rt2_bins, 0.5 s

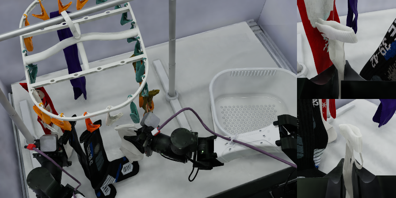R 303 203 202, 69 72 -6, 72 -69 2, 4. L 364 407 206, 96 -29 -1, -29 -96 2, 4. Camera -130 296 1097, 51 -18 -84, -34 -94 0

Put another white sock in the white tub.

0 128 128 127 128 128 128 255 128 128 127 128 128 128 255
